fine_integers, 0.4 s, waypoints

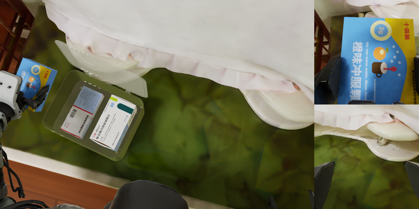R 176 -271 172, 87 42 -27, 41 -91 -8, 82. L 266 373 138, 84 -9 -54, -12 -99 -1, 71. Camera 109 11 974, 22 7 -97, 29 -96 0
17573,-27103,17174,-22387,-4077,-16689,8180,26601,37292,13765,27110,-1668,14871,7106

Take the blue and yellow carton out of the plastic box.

17570,-27097,17177,-22384,-4078,-16687,8180,26818,42254,4552,28966,509,12026,6080
